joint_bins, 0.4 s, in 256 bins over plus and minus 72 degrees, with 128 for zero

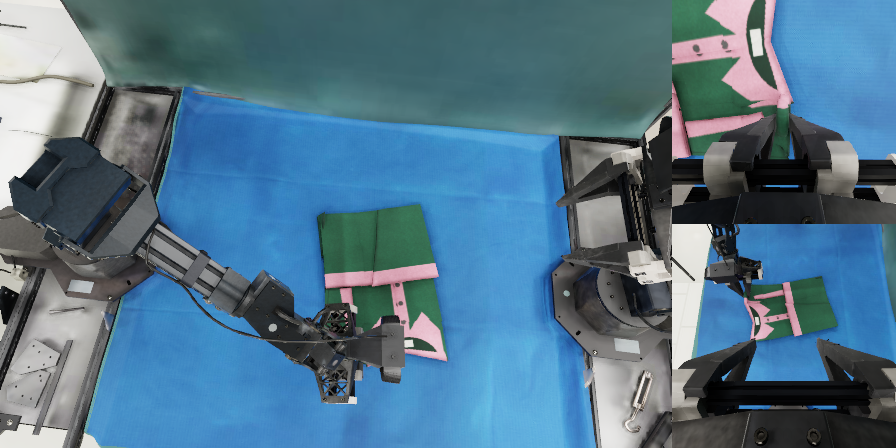R joints 7 -56 36 -4 65 5, -5 -254 335, -1 72 -70, 100 2 0, 68. L joints -21 26 8 19 36 -40, -151 -19 47, 5 -41 -91, -100 -8 -2, 11. Camera -258 20 852, 40 3 -92, 11 -99 2

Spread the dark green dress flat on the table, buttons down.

135 127 128 124 127 133 255 125 116 134 139 131 112 0
